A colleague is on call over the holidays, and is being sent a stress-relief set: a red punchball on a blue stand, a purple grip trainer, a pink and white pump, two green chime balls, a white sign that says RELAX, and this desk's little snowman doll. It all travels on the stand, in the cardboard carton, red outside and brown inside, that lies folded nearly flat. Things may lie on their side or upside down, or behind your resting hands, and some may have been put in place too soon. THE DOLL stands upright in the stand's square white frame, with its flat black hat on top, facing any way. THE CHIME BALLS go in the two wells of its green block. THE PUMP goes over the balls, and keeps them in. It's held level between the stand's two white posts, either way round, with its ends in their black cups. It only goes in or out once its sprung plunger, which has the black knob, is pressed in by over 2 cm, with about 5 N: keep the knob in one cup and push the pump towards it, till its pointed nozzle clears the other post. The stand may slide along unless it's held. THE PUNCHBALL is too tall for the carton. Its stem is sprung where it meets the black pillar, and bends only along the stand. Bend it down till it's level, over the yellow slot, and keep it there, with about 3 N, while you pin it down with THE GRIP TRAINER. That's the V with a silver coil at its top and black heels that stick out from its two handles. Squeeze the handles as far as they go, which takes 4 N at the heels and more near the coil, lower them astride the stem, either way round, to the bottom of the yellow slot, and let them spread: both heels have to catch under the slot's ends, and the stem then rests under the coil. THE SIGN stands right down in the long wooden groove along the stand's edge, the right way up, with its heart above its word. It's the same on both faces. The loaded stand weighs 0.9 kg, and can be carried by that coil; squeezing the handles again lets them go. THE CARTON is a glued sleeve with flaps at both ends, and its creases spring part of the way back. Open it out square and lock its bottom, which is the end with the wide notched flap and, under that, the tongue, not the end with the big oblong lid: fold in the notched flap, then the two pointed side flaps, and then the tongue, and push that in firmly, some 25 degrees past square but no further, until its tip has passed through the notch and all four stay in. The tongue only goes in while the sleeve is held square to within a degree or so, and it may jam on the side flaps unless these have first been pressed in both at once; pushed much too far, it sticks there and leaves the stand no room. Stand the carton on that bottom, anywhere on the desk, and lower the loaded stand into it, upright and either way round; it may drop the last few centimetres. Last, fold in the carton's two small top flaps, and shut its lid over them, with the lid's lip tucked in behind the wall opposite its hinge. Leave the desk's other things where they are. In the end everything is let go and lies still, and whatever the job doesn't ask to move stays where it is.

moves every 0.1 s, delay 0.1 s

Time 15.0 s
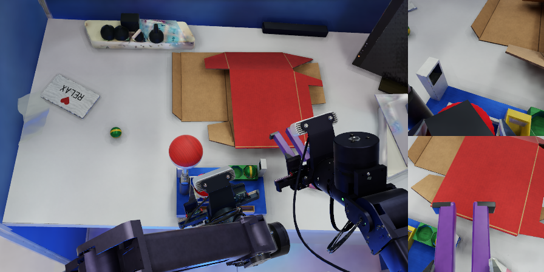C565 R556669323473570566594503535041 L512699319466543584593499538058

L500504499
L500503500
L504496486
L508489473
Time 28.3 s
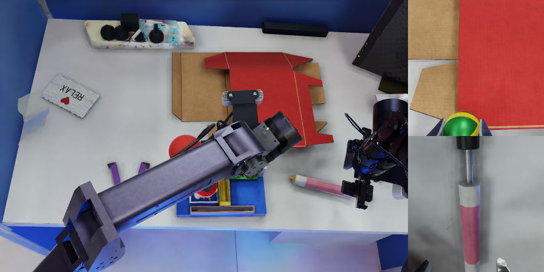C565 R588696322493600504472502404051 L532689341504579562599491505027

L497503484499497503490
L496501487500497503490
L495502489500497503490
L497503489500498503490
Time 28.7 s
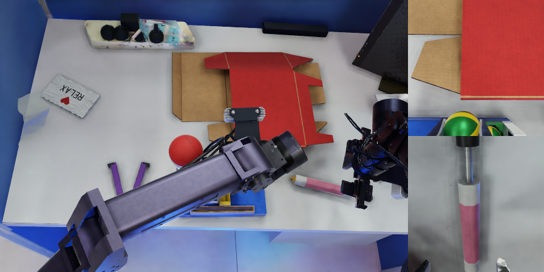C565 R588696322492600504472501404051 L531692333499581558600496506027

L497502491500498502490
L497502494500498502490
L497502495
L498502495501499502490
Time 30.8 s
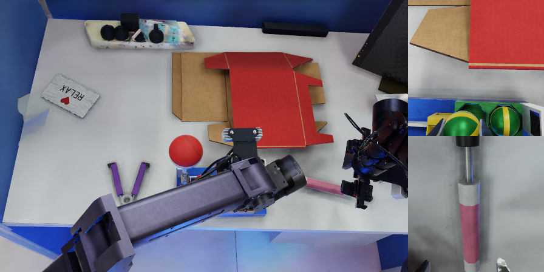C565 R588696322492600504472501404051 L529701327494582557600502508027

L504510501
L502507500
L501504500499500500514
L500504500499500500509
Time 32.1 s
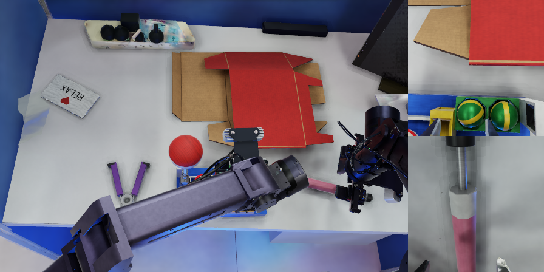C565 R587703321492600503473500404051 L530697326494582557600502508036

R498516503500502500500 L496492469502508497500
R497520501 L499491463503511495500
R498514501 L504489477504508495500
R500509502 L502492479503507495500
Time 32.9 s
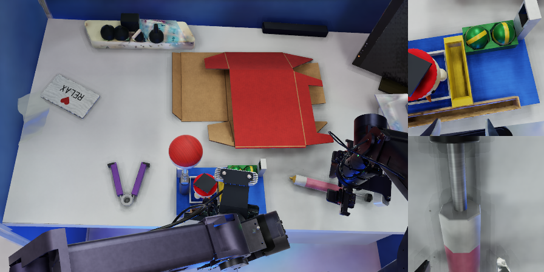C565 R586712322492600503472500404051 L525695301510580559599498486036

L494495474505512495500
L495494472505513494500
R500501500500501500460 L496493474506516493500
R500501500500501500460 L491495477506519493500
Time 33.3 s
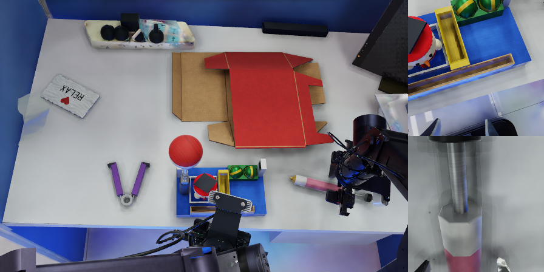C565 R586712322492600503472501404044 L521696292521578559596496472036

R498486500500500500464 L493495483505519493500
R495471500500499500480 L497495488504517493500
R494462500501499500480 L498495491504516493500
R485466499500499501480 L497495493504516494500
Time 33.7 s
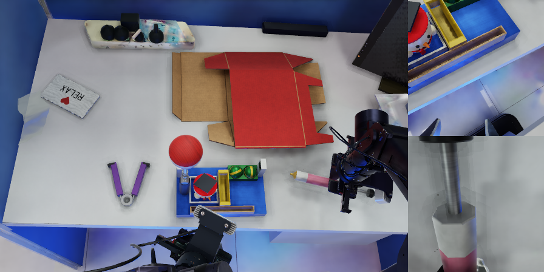C565 R585706323492600504472501404021 L515697287537573557588493452036

R477470499499498502490 L497495495504516494500
R473472500499498503490 L496495497504515494500
R472474501500498503490 L496494499504515493504
R469477501500497503490 L496494501504516493500
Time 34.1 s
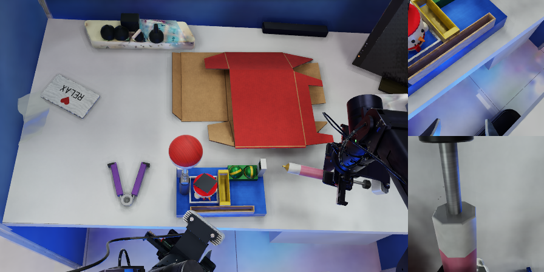C565 R575694323489599503476501403021 L510698285551569551576492435037

R468478501500497503490 L497494501504516494500
R467479502500497503490 L497494503505517494500
R466481502500497503490 L496494506505517494500
R466483502500497503490 L496493507505517494500
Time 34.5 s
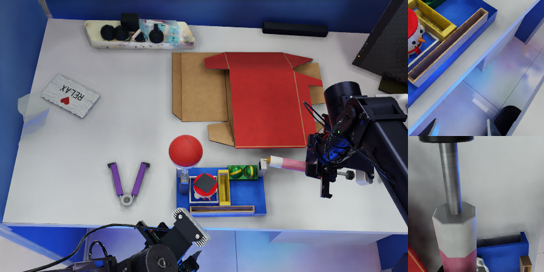C565 R564687325487599503481501402021 L507699287561566544564491424039

R465487502499497503490 L496493509505517493500
R464489503499497503490 L495493512506517493500
R464491503499497503490 L495493514506517494500
R463495503500497503490 L495492519506518494500
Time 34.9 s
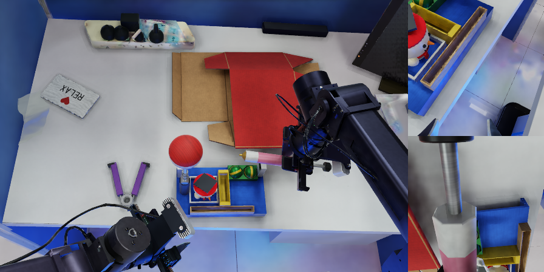C565 R551683326484599502487500401021 L502700292570562534550491414039

R463498504500497503490 L494493524506518494500
R463500504500497503490 L494493526507518494500
R464502505501497504490 L496490529507518494500
R464504505501497504490 L497491532507516494500
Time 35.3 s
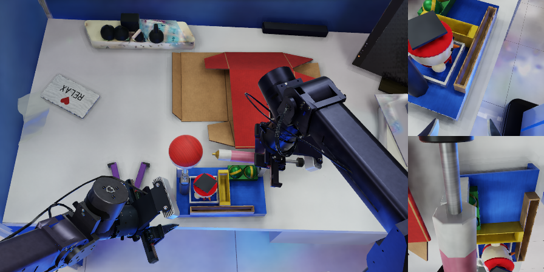C565 R535683327481598500493499400021 L497700304579558522532493405039

R464505506501497504490 L495493533506515495500
R475503505501498503490 L498494520505512496500
R478504504501498502490 L498493520505512496500
R476507503501498502490 L497494526504513496500
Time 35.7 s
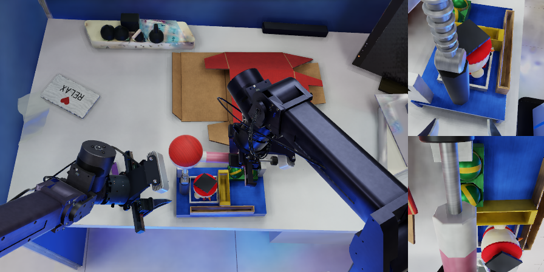C565 R524686328478598500497499400021 L494700315582555513519495402039

R475509504501498503490 L494495532504512496500
R480505503501498503490 L497495520504510496500
R488508501 L506499511503508496505
R493512499 L514501509503507496505
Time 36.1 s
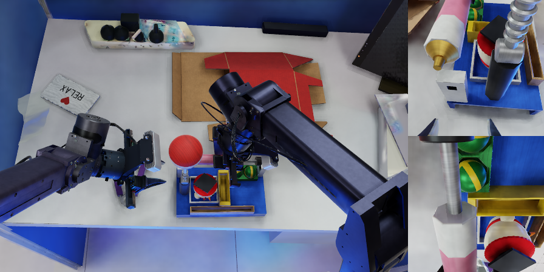C565 R517690328477597499500499400021 L492701325584554508511497401040

R495514499 L516501509503506496500
R496508500 L513497507503505496500
R497502501 L512495503503504496500
R498499502 L512496501502503496500
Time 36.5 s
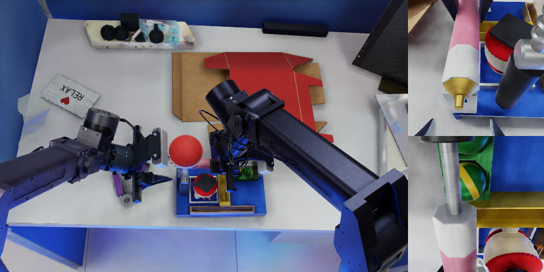C565 R517695327477597499500499400021 L495704328584554504507497400044

R498498501 L512497501502502496500
R499498501 L511496502502501496500
R499498501 L511496501502501497500
R499498501 L511497501502502497500
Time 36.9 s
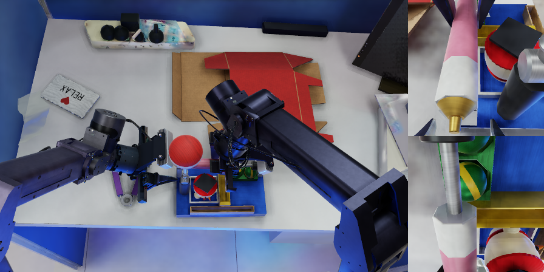C565 R517695328476597500499499400021 L499705328585552504505498400044

R499499501 L509498501502501498500
R499499501 L507496502502501498500
L505494502502501497500
L503494502502501497466
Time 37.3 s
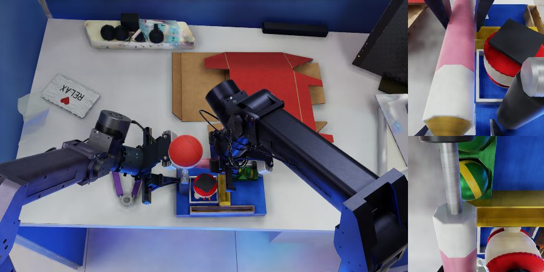C565 R516695328476597500499500400021 L500706328585553503505498400044

L503493501502501497466
L503494501502501497480
L503494500502502497487
L503494500501502498487
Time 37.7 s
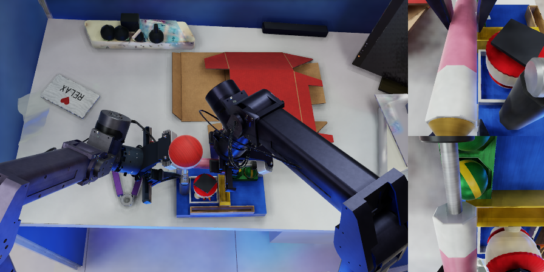C565 R516695328476597500499500400021 L500706328585552504506498400024

L503494500501501498487
L503495500
L503495500
L503495500
L503495500
L503495500
L502496500
L501496500
L501496500
L501496500
L501497500
L501497500
L501497499
L501497499
L501497499
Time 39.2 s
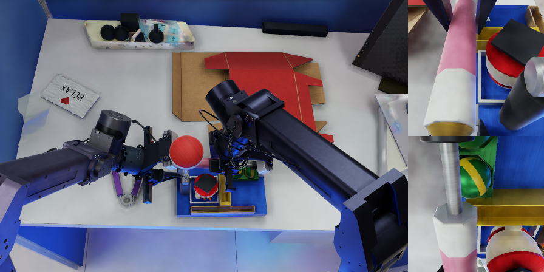C565 R516695328476597500499500400021 L501706328585552504505499400024

L501498499
hold
hold
hold
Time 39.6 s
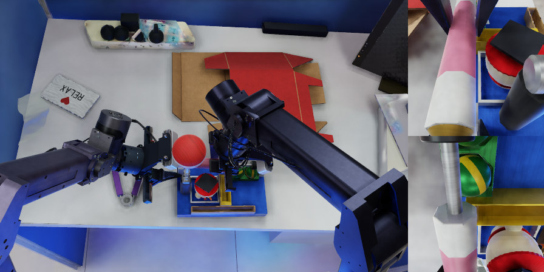C565 R516695328476597500499500400021 L501705328586551504505499400024

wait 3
R501498500
R503497500500501499490
R506498499
R508500499
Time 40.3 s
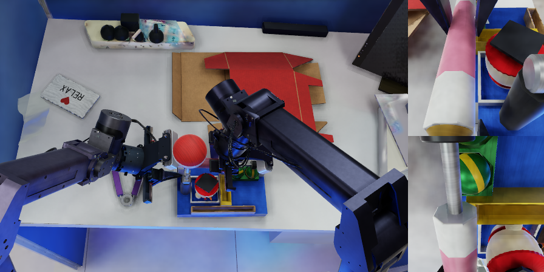C565 R516694328476597500499500400021 L501705328586551504505499400024

R509501499
R509502500
R514502500
R519503500
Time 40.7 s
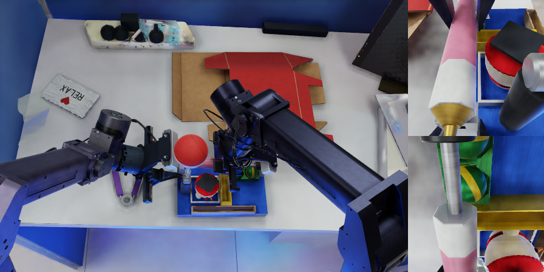C565 R519694327476597500498499400021 L501705328586551503505499400024

R523504501
R526506501501500496490 L498502501
R523507501501500494490 L498503501
R516505501500500494490 L498503500
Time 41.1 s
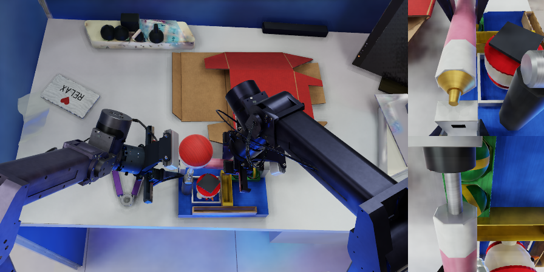C565 R523694327472596500499499400021 L502704328587550503504499400024

R513505502500501494490 L498503501
R517507502501501492490 L498503501
R520509502501501489490 L498503500
R521510503501501486490 L498503500
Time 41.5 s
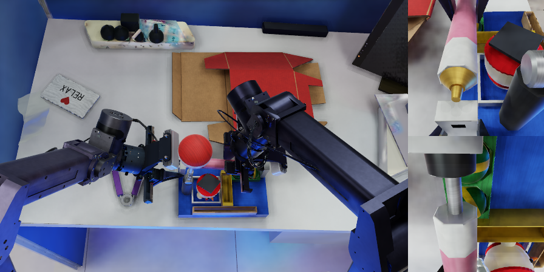C565 R523694327472596499500499400021 L502704328587550503504499400024

R522511502501501484490 L498503500
R520511502501501484490 L498503500
R518509503501502485490 L498503501
R516508503501502487490 L498503501
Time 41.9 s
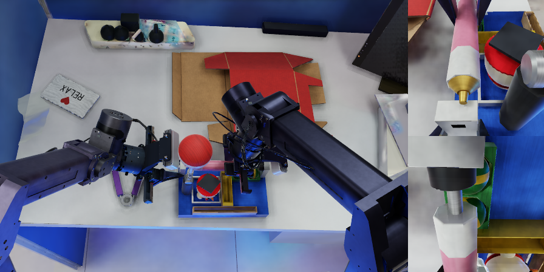C565 R524696327479598499501500400021 L502704328587550503504499400024

R515508502501502487490 L499502501
R513508502501502488490 L499502501
R511508502501503490490 L499502501
R511508502500503491490
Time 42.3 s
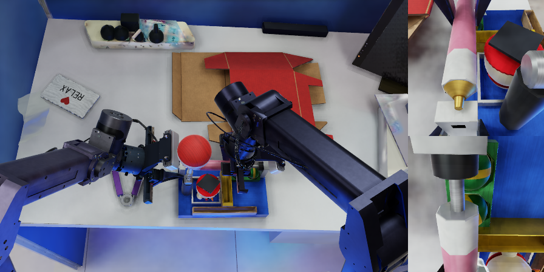C565 R523696327483599500502500400021 L502704327586550503504499400024

R511507502500503492490
R511507501500502493490
R511507501500502494490
R511507501500503494490
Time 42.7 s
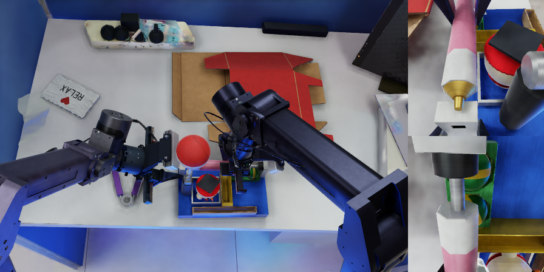C565 R523696327485599500502500400021 L502705327586551503504499400024

R511507501500503494490
R511507501500502494490
R511506501500501494490
R510506501500501494490
R510506501500501494490
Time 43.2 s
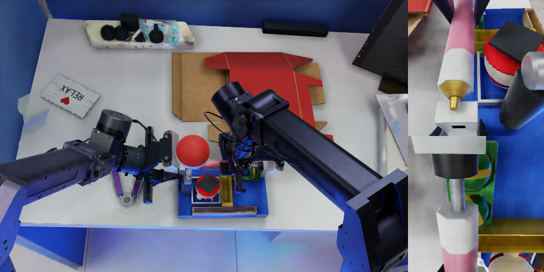C565 R523696328485599500500500400021 L501705327586551503504499400024

R510506501500501495490
R511506501500501495490
R510505501501501495490
R510506501500501495490
R510506501500501495490
R511505501500501495490
R510505501500501495490
R512503500500500497490
R514500500500499500490
R516500500
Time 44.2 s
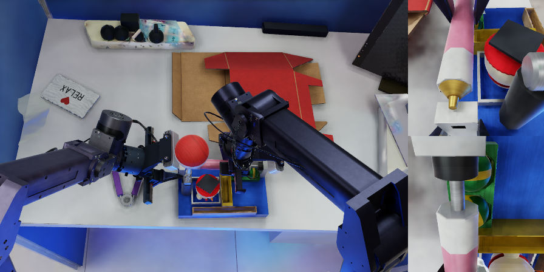C565 R524696328486599501499501400021 L501705327586551503504499400024

R513499499
R509498498
R509499498
R511499498
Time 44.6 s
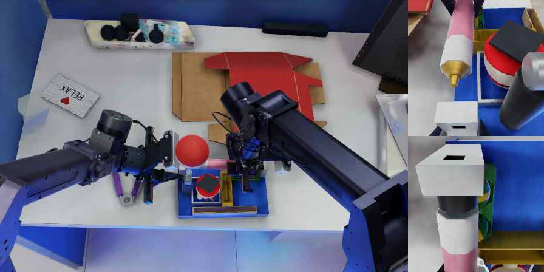C565 R527697328485599501500501400021 L502705327586551503504499400024

R511499499
R511500499
R510500499
R510500499
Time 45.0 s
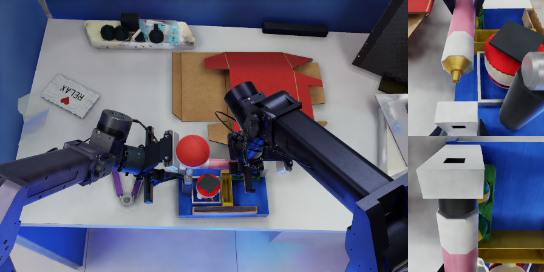C565 R527696328483599501500501400021 L502705328586551503504499400024

R510500499
R511501499
R510501499500500497490
R510501499500500497490
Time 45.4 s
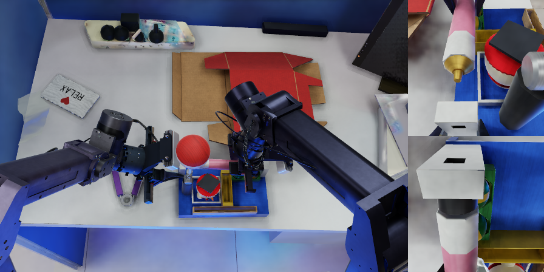C565 R528696328483598501501501400021 L502705328586551503504499400024

R510501499500500496490
R510501499500500496490
R510501499500500496490
R510501499500500496490
R510501499500500496490
R510501499500500496490
R509503500500500493490
R509505500499500491490
R508505500500500489490
